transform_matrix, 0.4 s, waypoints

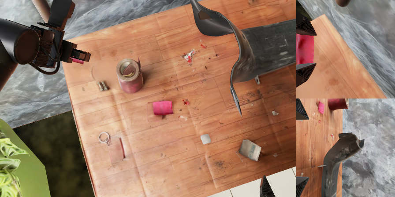R 271 -332 158, 93 27 -26, 28 -96 1, 103. L 625 210 53, 34 -14 -93, -36 -93 1, 57. Camera 208 -6 944, 29 0 -96, -1 -100 0
right matrix: 0.247 0.280 0.928 0.271 0.086 -0.960 0.267 -0.332 0.965 0.014 -0.261 0.158; gripper: 0.103
left matrix: 0.870 -0.355 0.342 0.625 -0.328 -0.935 -0.136 0.210 0.368 0.006 -0.930 0.053; gripper: 0.057

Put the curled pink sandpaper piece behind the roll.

left matrix: 0.872 -0.340 0.352 0.649 -0.315 -0.940 -0.128 0.215 0.374 0.001 -0.927 0.021; gripper: 0.052
